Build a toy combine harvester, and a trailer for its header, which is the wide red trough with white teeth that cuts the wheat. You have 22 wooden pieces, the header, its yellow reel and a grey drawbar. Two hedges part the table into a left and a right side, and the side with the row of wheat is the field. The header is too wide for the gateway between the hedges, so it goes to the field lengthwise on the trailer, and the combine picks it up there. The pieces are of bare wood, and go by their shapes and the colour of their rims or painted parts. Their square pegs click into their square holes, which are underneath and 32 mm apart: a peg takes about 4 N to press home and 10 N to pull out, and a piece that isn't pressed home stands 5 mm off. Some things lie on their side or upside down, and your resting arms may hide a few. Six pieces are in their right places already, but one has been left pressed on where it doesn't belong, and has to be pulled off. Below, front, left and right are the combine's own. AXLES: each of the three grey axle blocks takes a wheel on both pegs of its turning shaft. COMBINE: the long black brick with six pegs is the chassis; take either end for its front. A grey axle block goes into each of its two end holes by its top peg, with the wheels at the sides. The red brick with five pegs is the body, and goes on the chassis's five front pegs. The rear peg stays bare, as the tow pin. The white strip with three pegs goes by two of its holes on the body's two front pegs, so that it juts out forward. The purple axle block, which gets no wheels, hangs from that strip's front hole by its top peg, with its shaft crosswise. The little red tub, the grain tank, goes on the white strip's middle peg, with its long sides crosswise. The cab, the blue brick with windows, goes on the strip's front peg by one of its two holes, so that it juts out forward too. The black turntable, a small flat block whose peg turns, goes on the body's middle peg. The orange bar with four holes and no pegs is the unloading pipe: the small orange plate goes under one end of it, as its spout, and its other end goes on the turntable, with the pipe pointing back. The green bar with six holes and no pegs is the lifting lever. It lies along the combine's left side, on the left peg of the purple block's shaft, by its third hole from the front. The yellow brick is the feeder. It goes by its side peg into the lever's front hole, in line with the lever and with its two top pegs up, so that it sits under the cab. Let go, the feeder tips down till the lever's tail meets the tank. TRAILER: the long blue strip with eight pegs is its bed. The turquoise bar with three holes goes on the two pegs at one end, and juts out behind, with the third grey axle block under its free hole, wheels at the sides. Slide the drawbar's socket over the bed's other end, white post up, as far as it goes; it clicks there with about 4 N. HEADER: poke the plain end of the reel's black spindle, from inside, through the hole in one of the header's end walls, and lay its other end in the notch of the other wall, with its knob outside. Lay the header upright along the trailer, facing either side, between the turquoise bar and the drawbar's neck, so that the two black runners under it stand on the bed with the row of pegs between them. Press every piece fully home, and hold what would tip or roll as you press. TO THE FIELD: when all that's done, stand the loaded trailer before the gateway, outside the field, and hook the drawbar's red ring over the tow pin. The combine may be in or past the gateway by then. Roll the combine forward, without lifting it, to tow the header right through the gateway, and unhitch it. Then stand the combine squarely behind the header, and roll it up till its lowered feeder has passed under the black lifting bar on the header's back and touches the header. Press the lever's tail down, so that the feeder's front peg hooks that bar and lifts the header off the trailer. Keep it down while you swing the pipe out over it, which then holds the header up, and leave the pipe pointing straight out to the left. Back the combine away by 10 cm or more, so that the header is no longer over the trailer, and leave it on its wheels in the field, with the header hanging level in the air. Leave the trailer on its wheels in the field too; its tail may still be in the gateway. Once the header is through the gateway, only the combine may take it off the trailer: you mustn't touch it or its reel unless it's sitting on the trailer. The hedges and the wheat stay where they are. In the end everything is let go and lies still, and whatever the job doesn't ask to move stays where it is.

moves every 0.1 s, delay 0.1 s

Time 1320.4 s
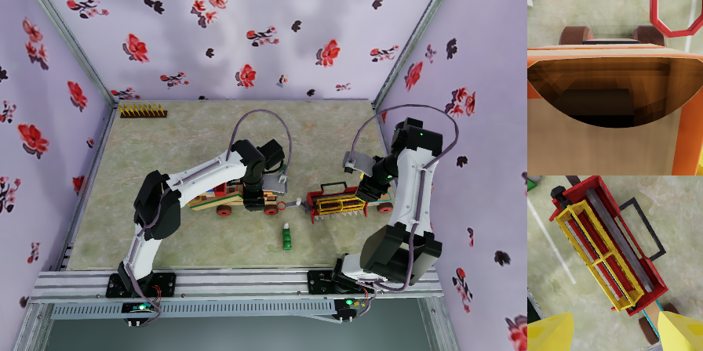C561 R572678343477597510540500592055 L497706347510599501503501400070

L495457497
L492458496
L491459496499500501500
R492496506502500499486 L486458501500500499500
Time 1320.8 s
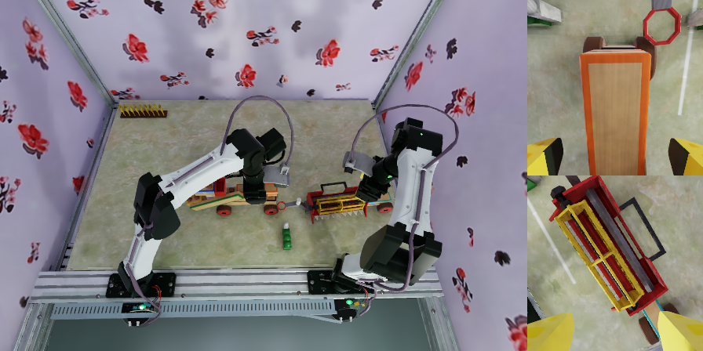C561 R572678343477597510540500592055 L498694348513599504503503400070

R484492512504500499486 L480459506501500498500
R482491514505500498492 L478467507501501499500
R474495513505500498500 L471466507502501498500
R468500513505502498500 L465464505503502496500
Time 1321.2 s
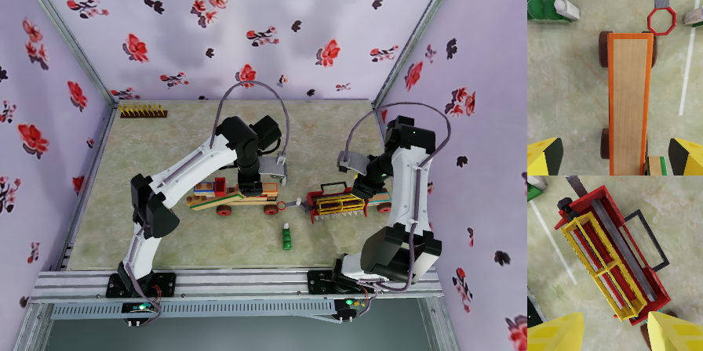C561 R567678343477597509538501593042 L494685350514599505504505400070

R464504512504502498500 L461461504504502495500
R463512508503504498500 L456460500505502495500
R465517507502505498500 L456464498505503495500
R466518507503506498500 L458471495504504496500
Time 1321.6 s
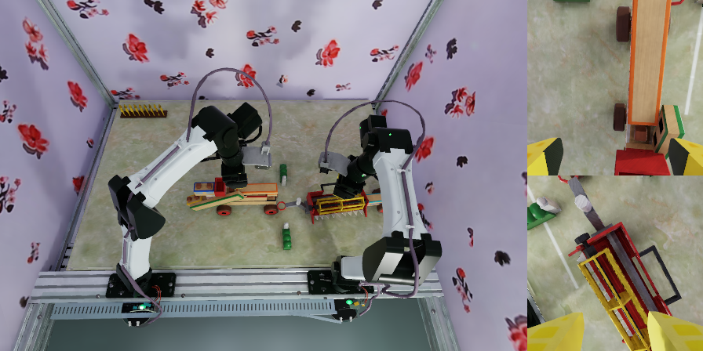C561 R554680343476597507535502594041 L483677353517598509506509401070

R467518507505506498500 L459476494504504496500
R467520507506506498500 L458479493504504495500
R468520507506506499500 L460480492505503495500
R473520509506506499500 L462482492507503494500
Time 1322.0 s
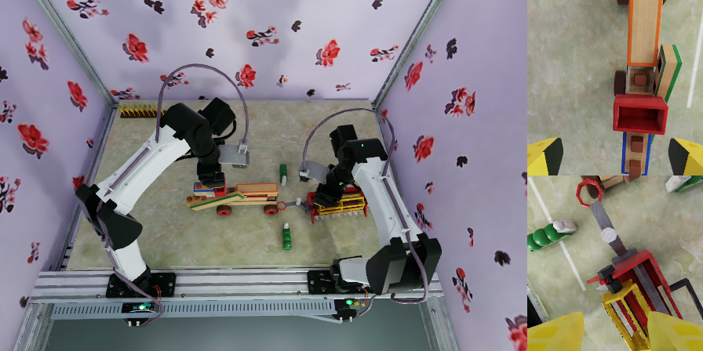C561 R543687339477597503534505594041 L468673351516598511506510401070

R479519512507506500500 L467485492508504494500
R483517513508505500500 L472489493507504494500
R485513514508504500500 L479490496507504494500
R489507515509503500500 L489491499506504494500
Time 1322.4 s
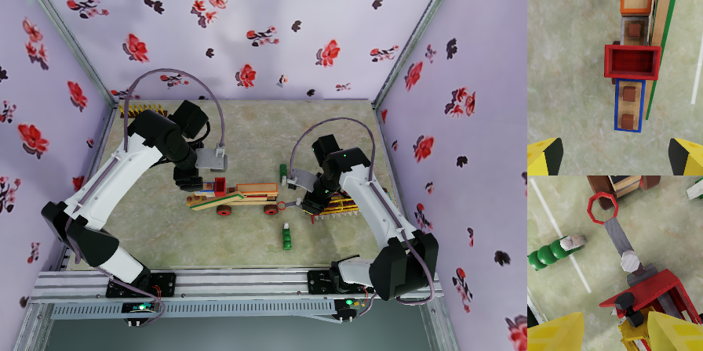C561 R536694337478597502537506593041 L456671348517597514506513401070

R493502515508503500500 L493494500506504494500
R496500515508502500500 L495496500506503495500
R496498513507502500500 L494497499506503495500
R497498512507501500500 L495495500506502495500
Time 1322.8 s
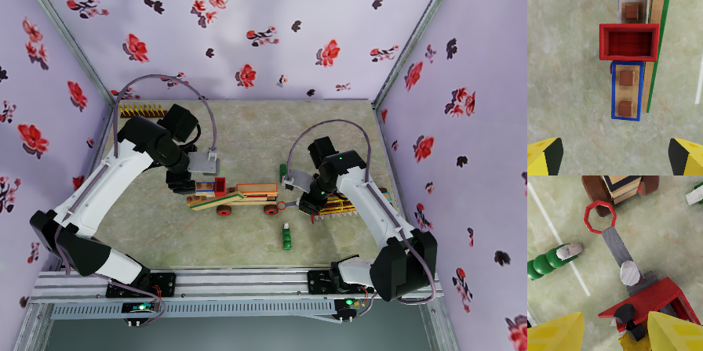C561 R535696338477597504538505592041 L452673346518597516505515401070

R497498511507501500500 L496494501506502495500
R497499511507501500500 L496494501505502495500
R497499511506501499500 L496494501505502495500
R497499511506501499500 L497494501505502495500
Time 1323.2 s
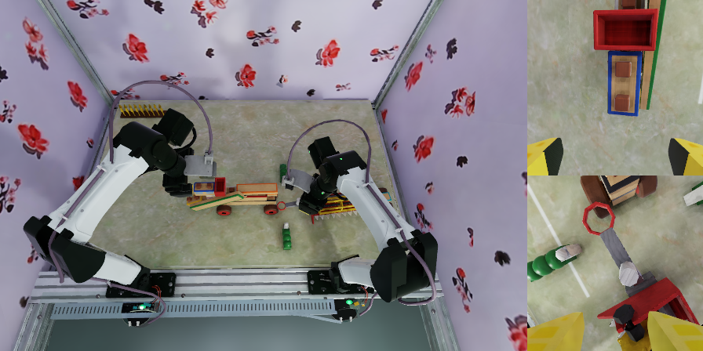C561 R535695338477597505539505592041 L450675346519597517505517402070

R497499511506500499500 L499492501505502495500
R497499511506500500500 L501490502505502495500
R497499511506500500500 L502489502504502495500
R497499511506500500500 L502490502504502495500
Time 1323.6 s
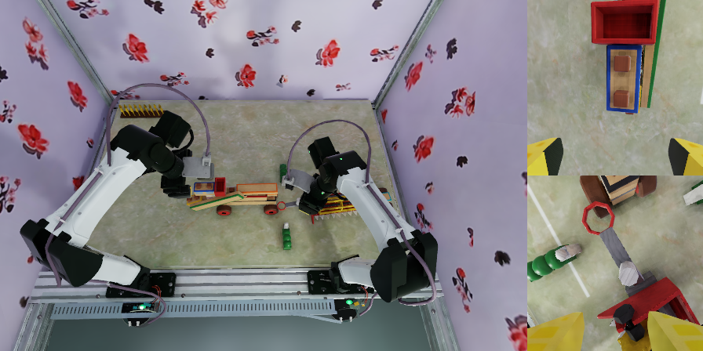C561 R535696338477597505539504592041 L449676345519596518505518402070

R497499511506500500500 L502490501504502495500
R497499511506500500500 L502490501504502496500
R497499510505500499500 L502489501504501496500
R498499507504500499500 L502489501503501496500
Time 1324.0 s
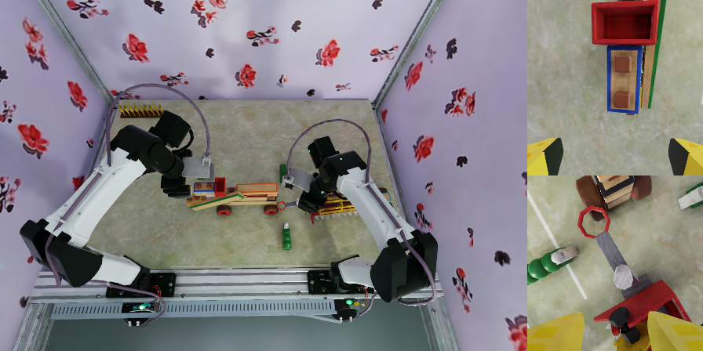C561 R535695339477597507539502592041 L449676345520596519504518402070

R499499504 L502489501503501496500
R500499503 L502489501503501496500
R500499502 L502489501503501496500
L502489501503501496500
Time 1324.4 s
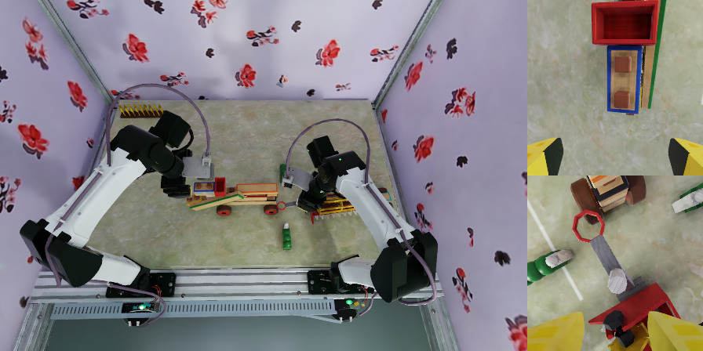C561 R534695340477597509538500592041 L449676345520596518504518402070

L501489501504501496500
L501490502504501497500
L501492502503501497500
L502495503
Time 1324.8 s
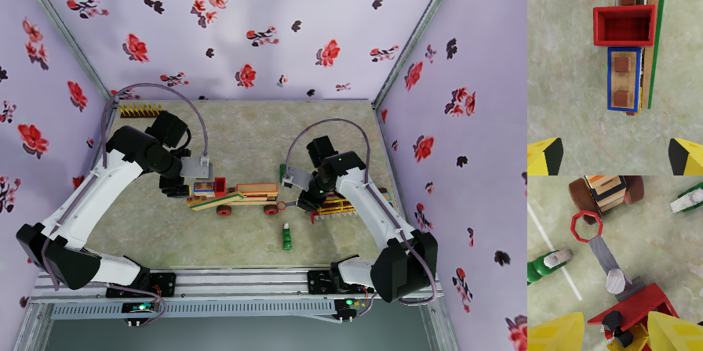C561 R534695341478597510539500592041 L449674345522595520504519402070

L502496503
L502496503
L502497503
L502496503
L502496503
L501497503
L501497503
L501497503
L502497503
R497508502 L502497503
R495515503 L501497503
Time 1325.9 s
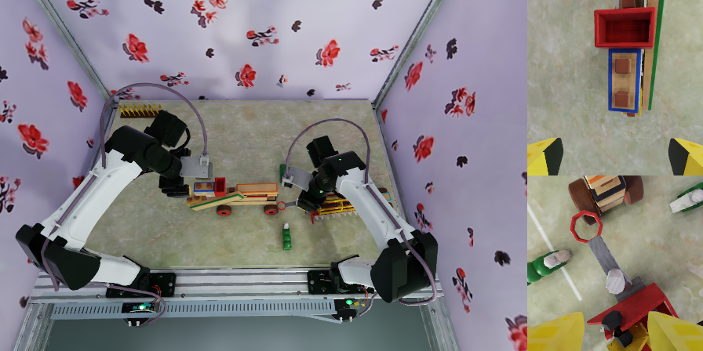C561 R534695341478597510539499592041 L449674345523595520504520402070

R494522503 L501497502
R494524502 L501497502
R495523504 L501497502
R496518504 L501497502
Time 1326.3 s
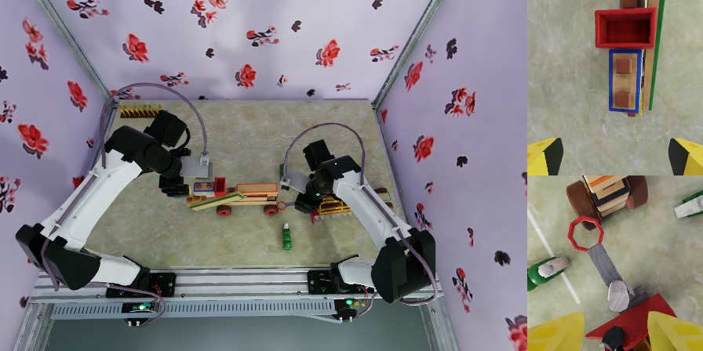C561 R532700341477597511538498592041 L449674345523595520504520402070

R498517504 L501497502
R498517503 L501497502
R499519501 L501497502
R499519500497500499500 L501497502
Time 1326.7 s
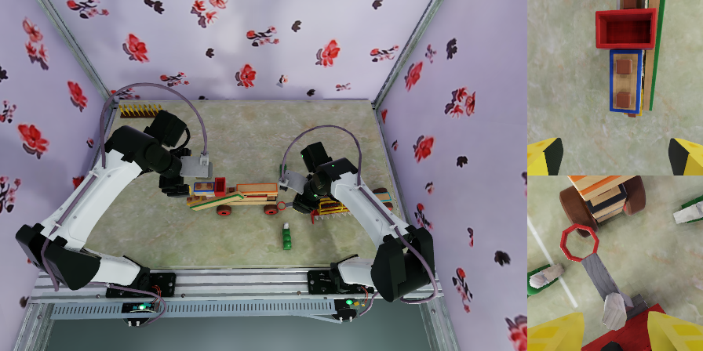C561 R531702342476596513539497592041 L449674345523595520504520402070

R499518500497500499500 L501498501
R499517501497500499500
R499515500497500499500
R500513499497500499500
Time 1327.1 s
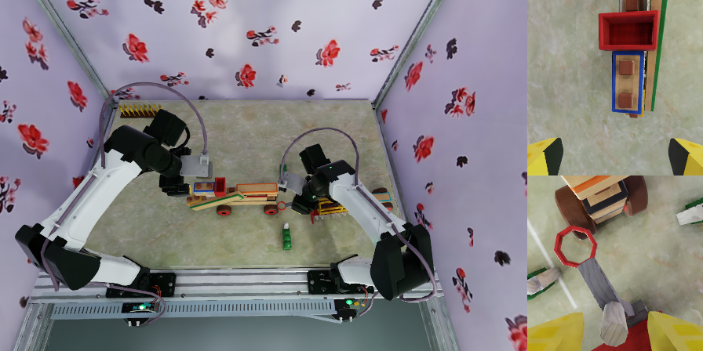C561 R531705343476596513538497592041 L449673346524595521504521402070

R500511499497500499500
R500510498496500499500
R501510498496500499500
R501510497496500499500
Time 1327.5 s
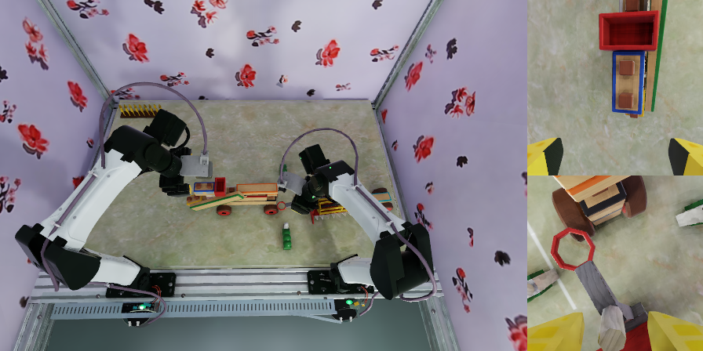C561 R531705343476596513538497592041 L449673346524595521504521402070

R501510497496500499500
R501510497496500499500
R501510497496500499500
R501510497496500499500
R501510497496500499500
R501509498497500499500
R500505499
R500502500
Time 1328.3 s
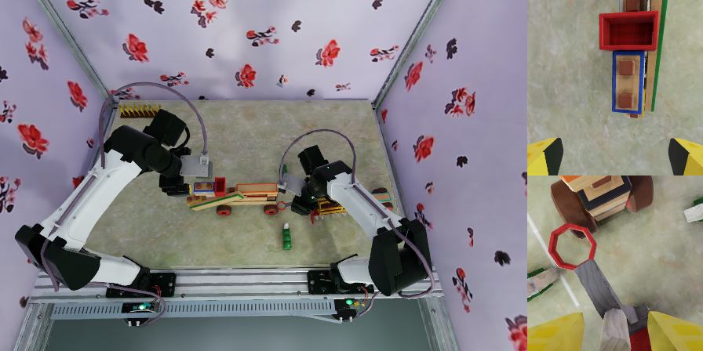C561 R531707342477597511538499592041 L449673346524595521504521402070

hold
R500501500499500500460
R500501499499500500460
R500501499499500500482
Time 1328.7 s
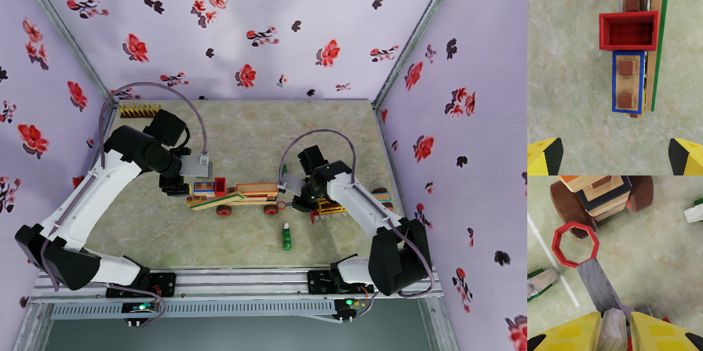C561 R531707343477597511538498592018 L449673346524595521504521402070

R500501497498500500485
R500502496498500500485
R502502496497500499487
R502502495497500499487
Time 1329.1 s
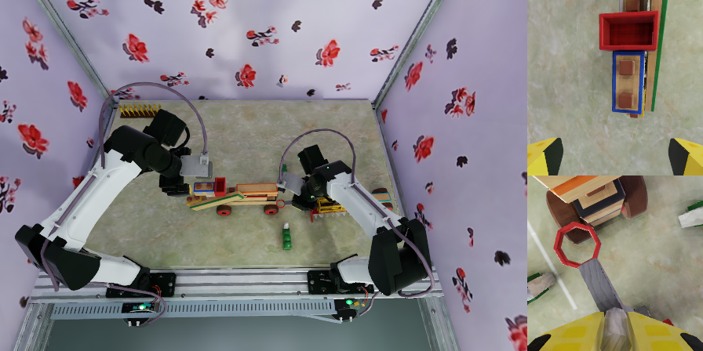C561 R530707344476596513538497592014 L449673346524595521504521402070

R502502495497500499487
R502502495497500499490
R502502495497500499490
R502502495497500499490
R502502495
R502502496
R502502496
R502502496
R502502496
R502502496
R502501496
R502502496
R501501496
R501501496
R500497497498500501490
R500493499498501503490
R498487501498501505490
R496482502497501507490
R495477504499501508490
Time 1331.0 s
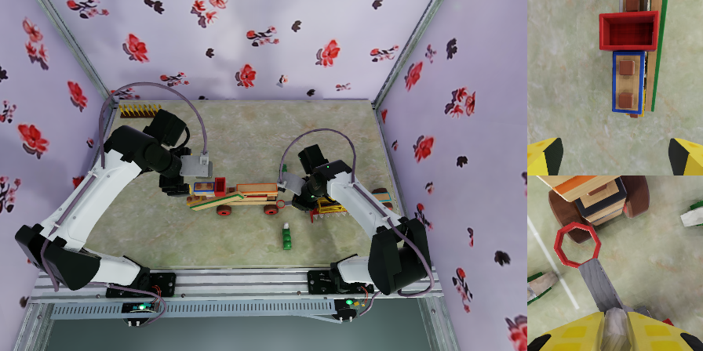C561 R530707343475596510539500592014 L449673346524595521504521402070

R493474506500501510490
R494479504501500508490
R495483503501500506490
R496490502501500504490
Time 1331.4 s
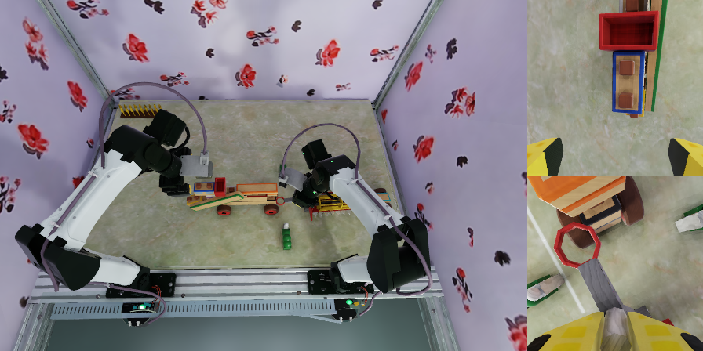C561 R530704344471595509540503592015 L449673346524595521504521402070

R496493503502500502490
R496493503502500502490
R496493503502500503490
R497493504502500503490
R497493504502500503490
R496493503502500503490
R496492503502500503490
R496492503502500503490
R496492503502500503490
R496492503502500503490
R496492503502500503490
R496492503502500503490
R496492503502500502490
R497493503
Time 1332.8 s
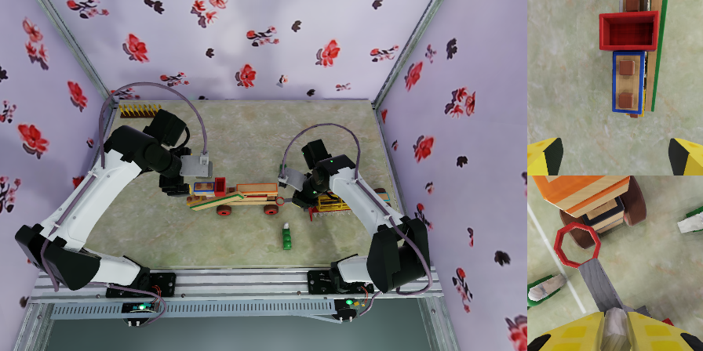C561 R529703344470595509539504592015 L449673346524595521504521402070

R498494503
R499496503
R500496503
R500496503
R500496503
R500496503
R500496503
R500496503
R499496503
R500496503
R500496503
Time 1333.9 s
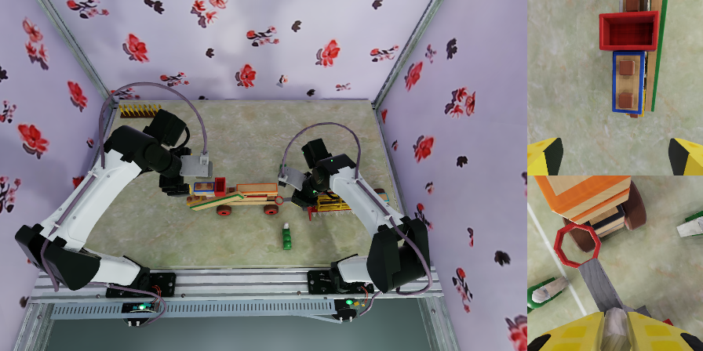C561 R529703344469595509539504592015 L449673346524595521504521402070

R500497502
R500497502
R500497502
R501497502
R503495501502500503490
R506493500503500506490
R506494500503500506490
R506497498504500505490
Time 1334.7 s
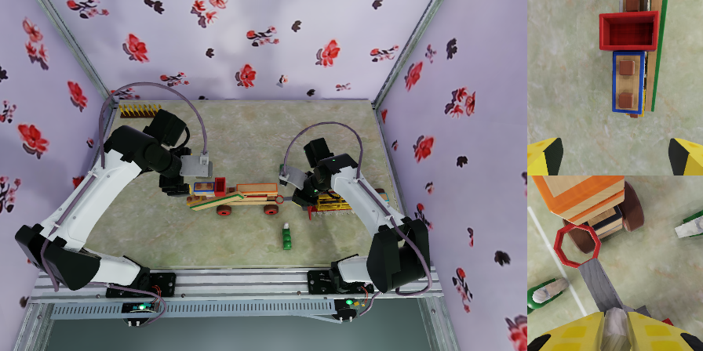C561 R529702345467594510540505591015 L449673346524595521504521402070

R503501496502498503490
R502502496502498501490
R501502498
R501502498
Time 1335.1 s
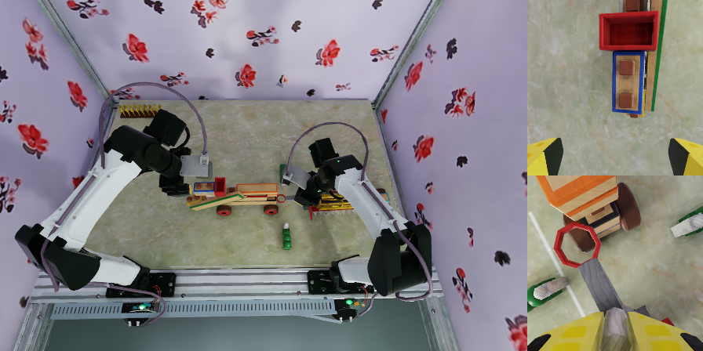C561 R530701344465593510540505591015 L449673346524595521504521402070

R501502498
R501502498
R501502498
R501502498
R501501498
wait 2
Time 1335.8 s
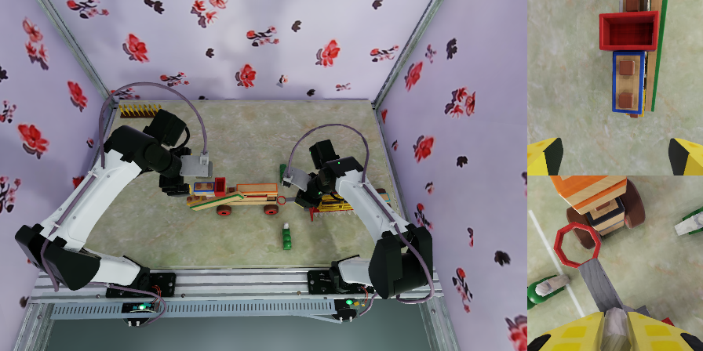C561 R531701343465593510539505592015 L449673346524595521504521402070

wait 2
R500500502
R500500502
R499500502
R499500502
hold
R497500504
R494500506501502501490
R492500508501503501490
R489500510501504501490
R487500512501504501490
R485500512500504501490
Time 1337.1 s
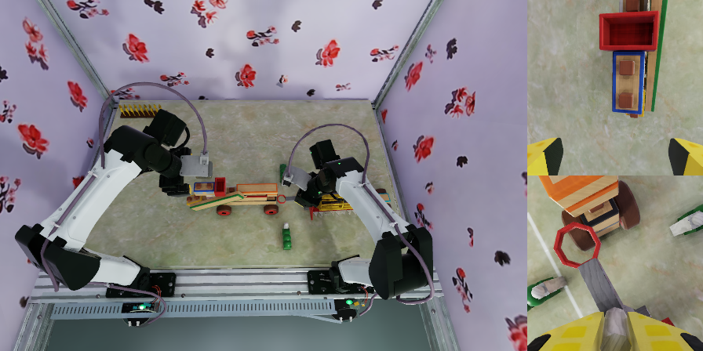C561 R530701344465593512541503591015 L449673346524595521504521402070

R487500511500504501490
R488499513500504501490
R486498514500505502490
R486498513500504502490
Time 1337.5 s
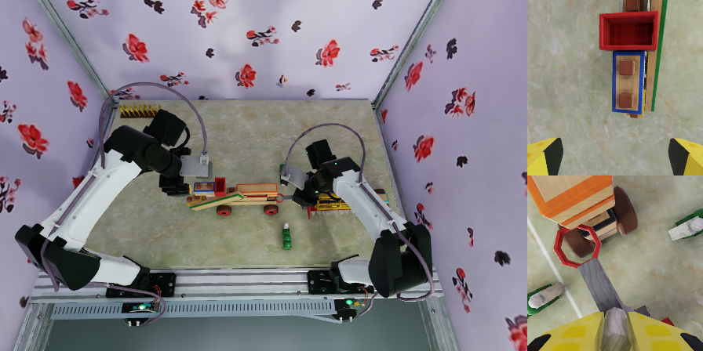C561 R529702346466593513543503590015 L449673346524595521504521402070

R485497513500504502490
R485497513500504502490
R486497513500504502490
R488497511500503502490
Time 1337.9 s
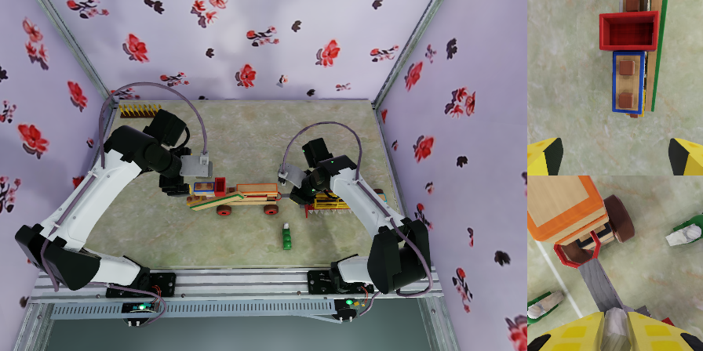C561 R527702347466593514544503590015 L449673346524595521504521402070

R490498510500503501490
R491497509
R491498508
R492498508
